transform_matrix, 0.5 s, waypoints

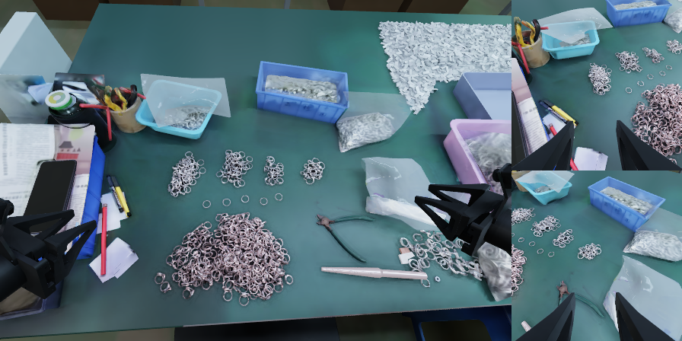R 443 -284 213, 74 41 -54, 49 -87 0, 38. L 442 298 210, 74 -40 -55, -47 -88 0, 40. Base. Camera 320 55 583, 46 -9 -88, -9 -99 6
right matrix: 0.466 0.487 0.738 0.443 0.262 -0.873 0.410 -0.284 0.845 0.002 -0.535 0.213; gripper: 0.038
left matrix: 0.483 -0.470 0.739 0.442 -0.254 -0.883 -0.395 0.298 0.838 0.003 -0.546 0.210; gripper: 0.040
base: 0.000 0.000 0.000

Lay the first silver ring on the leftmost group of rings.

right matrix: 0.465 0.499 0.731 0.443 0.273 -0.867 0.418 -0.284 0.842 0.006 -0.539 0.213
left matrix: 0.490 -0.472 0.732 0.442 -0.260 -0.881 -0.394 0.298 0.832 0.003 -0.555 0.209
base: 0.025 0.004 0.000
